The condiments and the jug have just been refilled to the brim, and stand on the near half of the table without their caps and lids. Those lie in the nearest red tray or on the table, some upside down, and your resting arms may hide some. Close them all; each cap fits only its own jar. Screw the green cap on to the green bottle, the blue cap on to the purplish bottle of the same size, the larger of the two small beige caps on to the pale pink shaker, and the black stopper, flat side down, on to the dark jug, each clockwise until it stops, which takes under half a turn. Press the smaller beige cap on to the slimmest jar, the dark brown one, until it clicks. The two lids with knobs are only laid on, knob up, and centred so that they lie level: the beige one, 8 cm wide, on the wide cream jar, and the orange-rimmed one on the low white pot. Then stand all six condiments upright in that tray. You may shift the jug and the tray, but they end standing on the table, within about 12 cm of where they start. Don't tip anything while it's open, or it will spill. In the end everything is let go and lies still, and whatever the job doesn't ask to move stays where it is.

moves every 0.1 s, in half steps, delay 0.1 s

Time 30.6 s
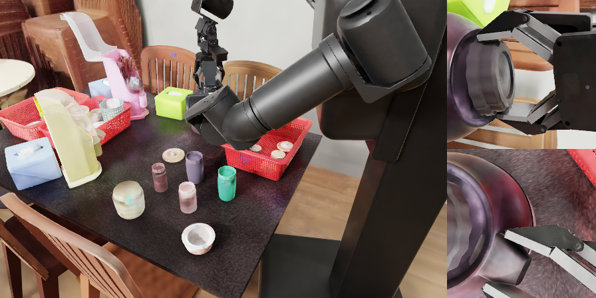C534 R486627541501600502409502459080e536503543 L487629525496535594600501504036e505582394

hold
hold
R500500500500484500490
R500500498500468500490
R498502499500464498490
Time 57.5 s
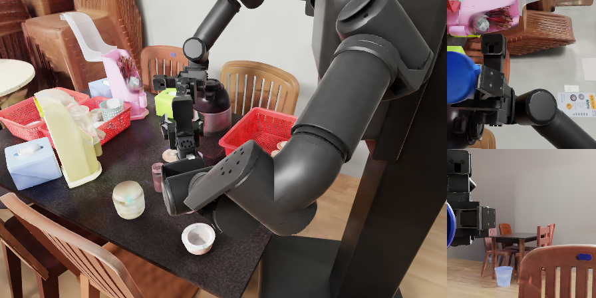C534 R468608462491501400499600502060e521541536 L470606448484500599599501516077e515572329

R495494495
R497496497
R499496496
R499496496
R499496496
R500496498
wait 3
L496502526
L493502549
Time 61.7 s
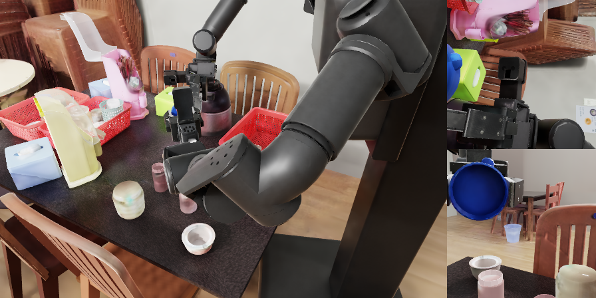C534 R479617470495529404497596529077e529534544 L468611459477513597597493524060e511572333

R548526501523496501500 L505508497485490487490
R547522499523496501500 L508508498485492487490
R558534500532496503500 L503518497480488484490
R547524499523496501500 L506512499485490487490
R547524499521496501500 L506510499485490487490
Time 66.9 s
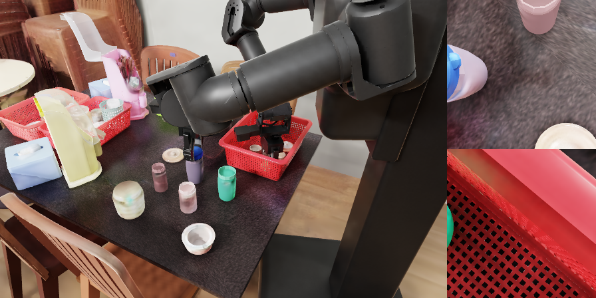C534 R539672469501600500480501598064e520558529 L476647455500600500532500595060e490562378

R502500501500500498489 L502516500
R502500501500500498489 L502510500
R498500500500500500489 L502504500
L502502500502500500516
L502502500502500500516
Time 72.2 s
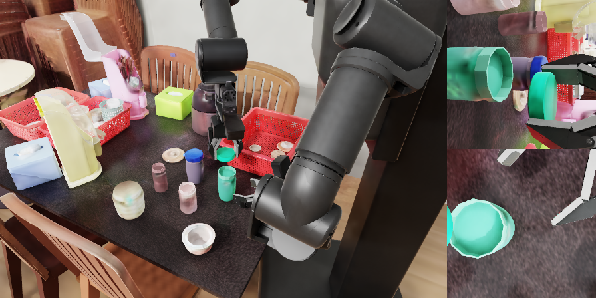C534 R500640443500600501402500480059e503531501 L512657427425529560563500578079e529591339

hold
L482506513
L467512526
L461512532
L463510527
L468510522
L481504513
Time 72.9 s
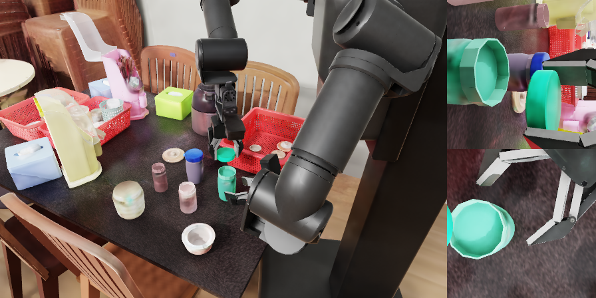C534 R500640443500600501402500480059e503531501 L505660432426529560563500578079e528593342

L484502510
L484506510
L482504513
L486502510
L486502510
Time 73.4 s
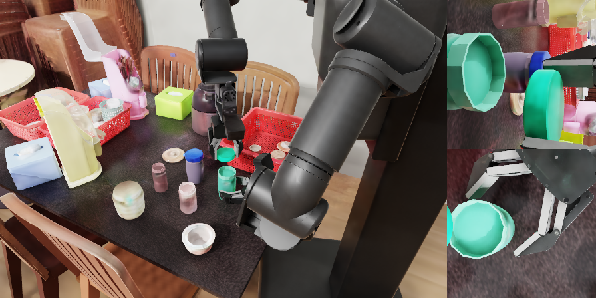C534 R500641443500600501402500480059e503531501 L502661435426529560563500578079e527593345

L485504508
L487502507
L489502507
L493500504500500500463
L494500501500500500463
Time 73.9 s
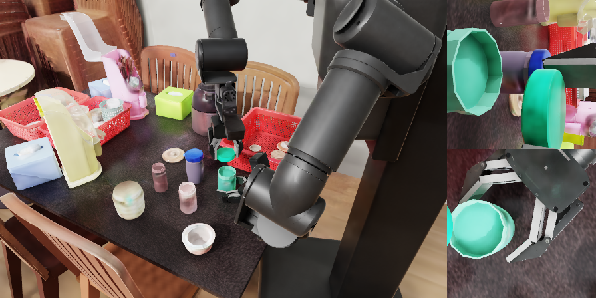C534 R500641443500600501402500480059e503531501 L500662437426529560563500578068e526594346

L496500501500500500474
L498500500500500500488
L498500500500500500488
L498500500500500500488
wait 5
L498494509
L498490519
L498490527
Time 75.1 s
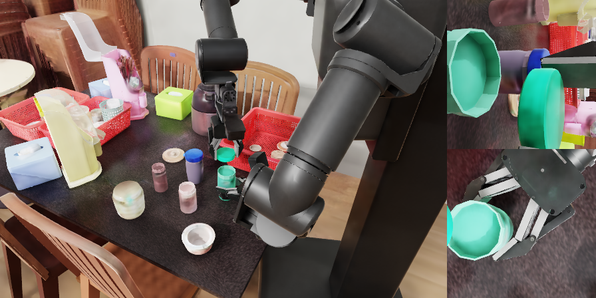C534 R500641443500600501402500480059e503531501 L499662439426530560563501578055e525594347

L499494529
L497496523
L498498517
L497498513
L499502513
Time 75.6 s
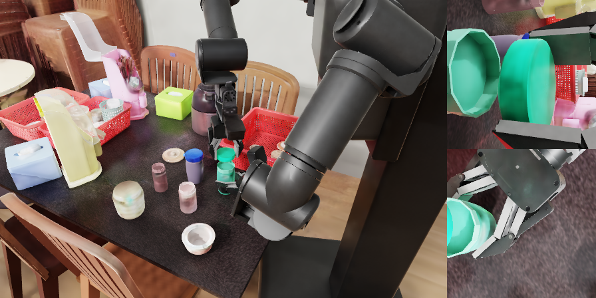C534 R500641443500600501402500480059e503531501 L499661443426529560563500578055e525595350

L498504511
L500506510
L502506510
L504504507
L505502503
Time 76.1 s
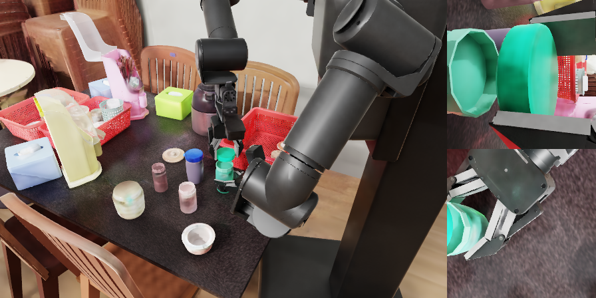C534 R500641443500600501402500480059e503532501 L498662446425529560563500578055e525596352

L506502499
L506502499
L506502499
L506502499
L504502499
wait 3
R500504500
R500510500
R500512500
R500508498e502526510
R499508496e503530512
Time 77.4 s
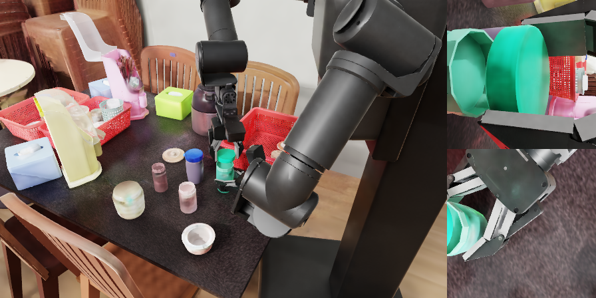C534 R500642443500600502402500480059e503533501 L498662446426529560563500578055e525596353

R503510495
R499512496
R496508499
R500508498e504522507
R500510498e504528507
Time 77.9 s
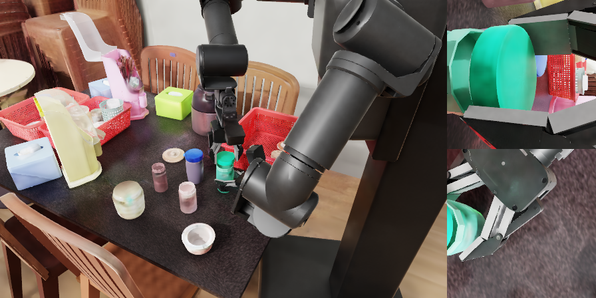C534 R500645443500600502402500480059e503538502 L498662446426529560563500578055e525596353

R503512497
R500508498
R496508499
R498510499
R500512498e505522503
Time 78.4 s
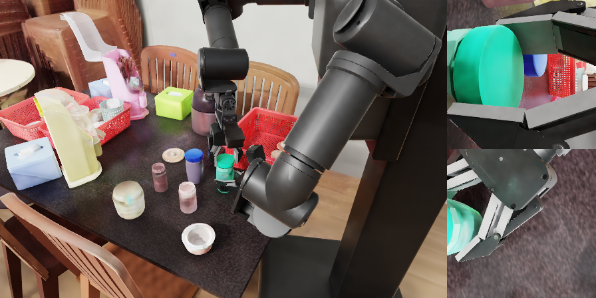C534 R500647443500600501402500480059e504541503 L498662446426529560563500578055e525596353

R500508498e505522505
R502506500
R500506500
R500506500
R500506500
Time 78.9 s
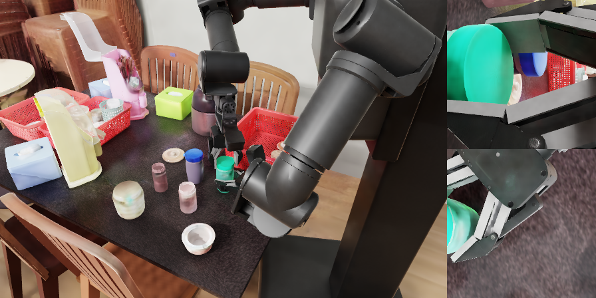C534 R500649443500600501402500480059e504545504 L498662446426529560563500578055e525596353

R500508500
R500510500
R500500500
hold
R500500500
hold
R500500500500512500490
R500500500500522500490
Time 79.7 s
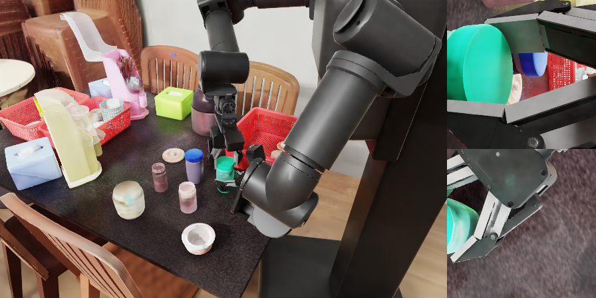C534 R500649443500600501401500483059e505546504 L498662446426529560563500578055e525596353

R500500500500528498490
R500500500500528498490
R500502500500528500490
R500502500500528500490
R500500500500528498490e500502500
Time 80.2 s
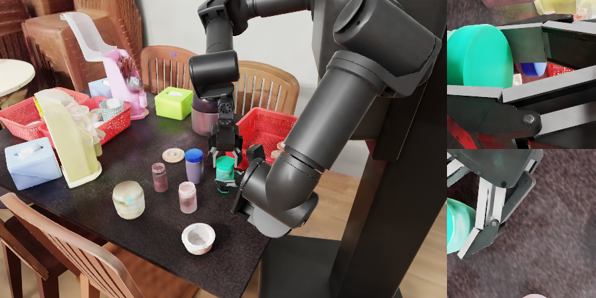C534 R500649443500600501400500507059e507553506 L498662446426529560563500578055e525596353

R500500500500528498490e496490499
R498500500500528500490
R498502500500528500490
R498502500500530498490
R498500500500532500490e502500508
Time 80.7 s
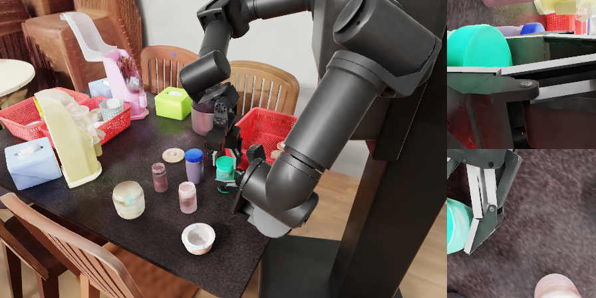C534 R500649443501600501405500533059e508555507 L498662446426529560563500578055e525596353

R498500500500532500490e502498510
R498500500500528500490
R498500500500528500490
R498502500500528500490
R498502500500528500490
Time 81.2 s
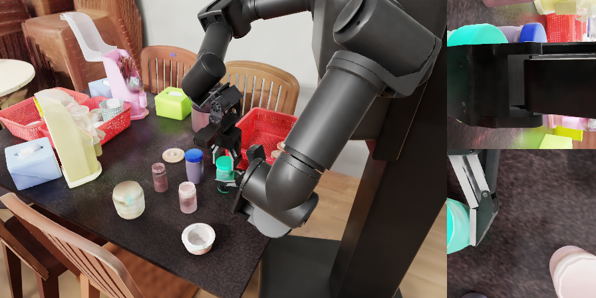C534 R500649443501600501417500556059e510557510 L498662446426529560563500578055e525596353

R500500500500530500490
R500500500500530500490
R500500500500528500490
R500500500500528498490
R500500500500528498490
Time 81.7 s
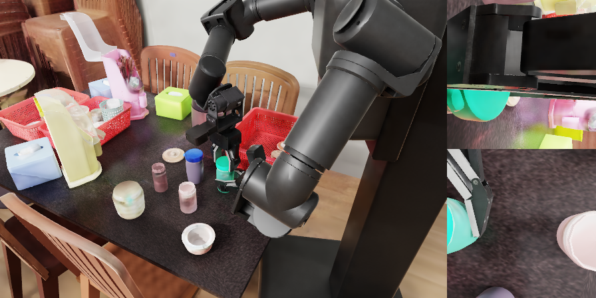C534 R500649444501600501435500576059e512559514 L498662446426529560563500578055e525596353

R498500500498530500490
R500498500498530500490
R500498500500532500490
R500500500500532500490
R500500500500534500490
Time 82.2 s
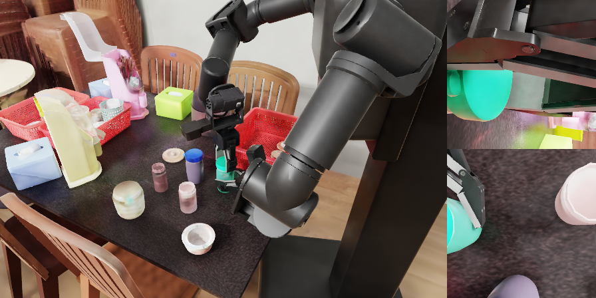C534 R500649444501600500459501591059e516562518 L498662446426529560563500578055e525596353

R500498500500534500490e507502513
R500498500500520500490e499494506
hold
hold
hold
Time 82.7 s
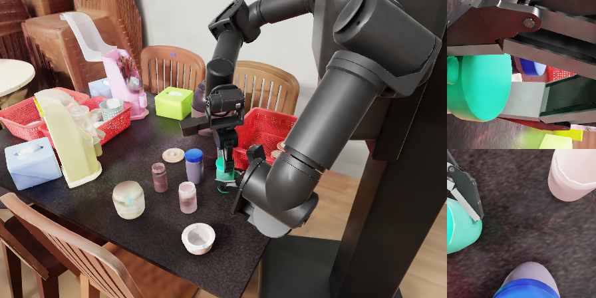C534 R500649444501600500473501596059e517563520 L498662446426529560563500578055e525596353

R498502500
R498504500
R498506500
R498506500
R500506500
R500508500e490490494
R498508500e490488494
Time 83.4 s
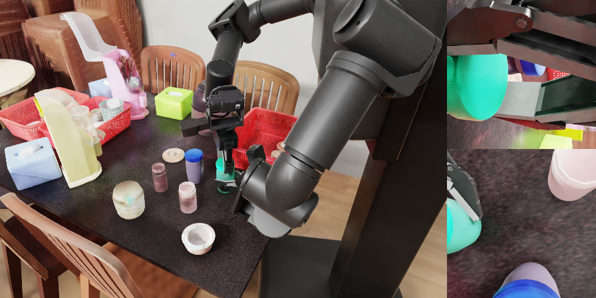C534 R500650444501600499474501596059e517563520 L498662446426529560563500578055e525596353

R498506500
R498506500
R500508500
R500500500
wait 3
R500502500500514500490
R500502500500530500490
R500502500500536500490
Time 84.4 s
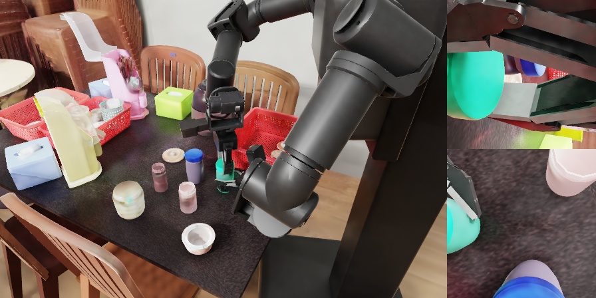C534 R500650444501600500483500599059e517563520 L498662446426529560563500578055e525596353

R500502500498536500490
R500502500498536500490e506502507
R500502500500536500490e501498504
R500502502500534500490
R500502500500534500490
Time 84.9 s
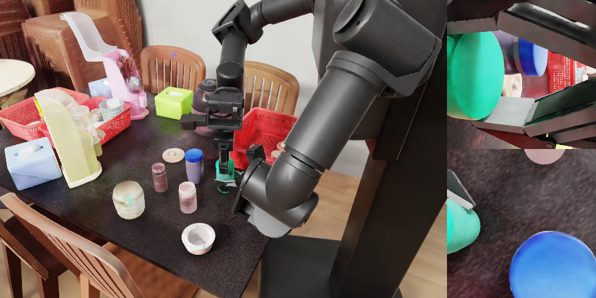C534 R501650444501600499516500599059e519566522 L498662446426529560563500578055e525596353

R500502500500536500490
R500502500500536500490e501504498
R500502500498534500490e497498497
R500502502500532500490
R500502502500534500490
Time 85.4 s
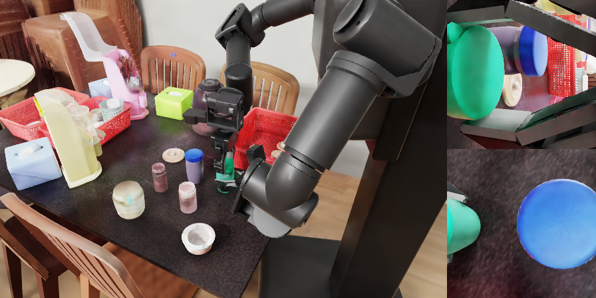C534 R501650444501600499546501589059e521568521 L498662446426529560563500578055e525596353

R500502500500536500490
R500502500500536500490e495504487
R500502500500536500490e490500486
R500502502500534500490
R500502500500536500490
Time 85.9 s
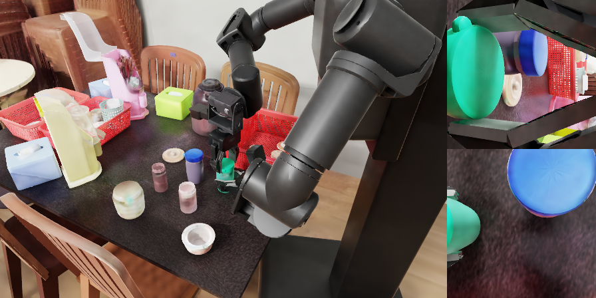C534 R501650444500600499572501569059e521571518 L498662446426529560563500578055e525596353

R500502500500540500490
R500502500500540500490e495510479
R500502500500538500490e493506479
R500502502500536500490
R500502500500538500490
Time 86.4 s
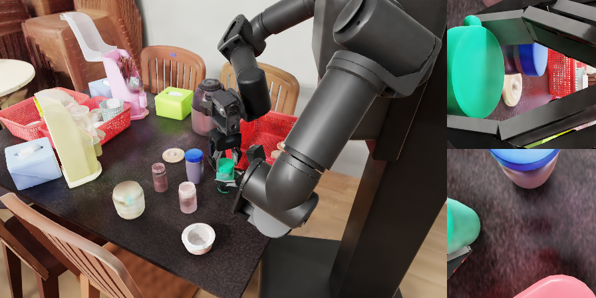C534 R501650444500600498592501540059e521575513 L498662446426529560563500578055e525596353

R500502500500538500490
R500502500500534500490
R500502500500530500490
R500502500500516500490
R500500500500500500490
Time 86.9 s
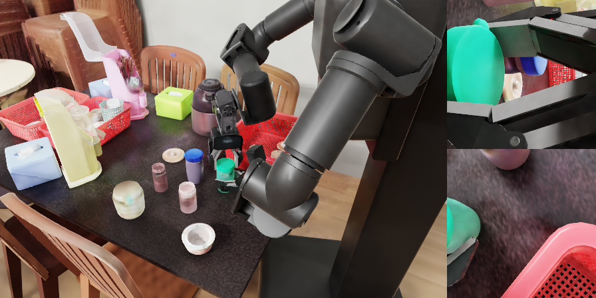C534 R502650444499600499599501516060e523579509 L498662446426529561563500578055e525596353

R500500500500500500490
hold
hold
R500500500500502500526
R500500500500500500526
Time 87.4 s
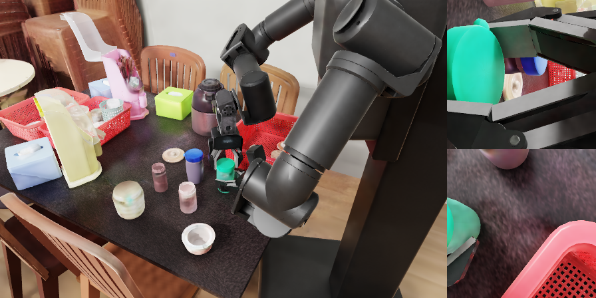C534 R502651444499600499599501515064e523579509 L498662446426529561563500578055e525596353

R500500498500484500520
R500500498500468500505
R499498504500462500500
R499498504500462500500
R497498505502464501500
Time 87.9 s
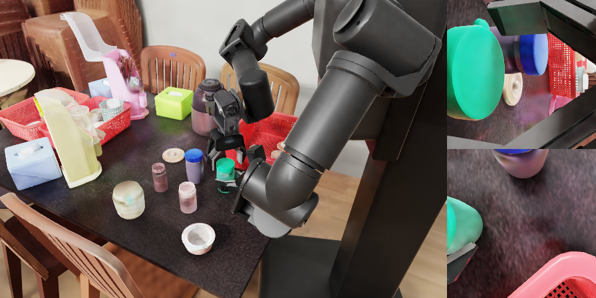C534 R502651444500600498592501540084e521575513 L498662446426529561563500578055e525596353

R499500504502464501500
R499498502500462500500
R497498503500462500500e481460517
R495498503500462502500e481458513
R495496505500462502500
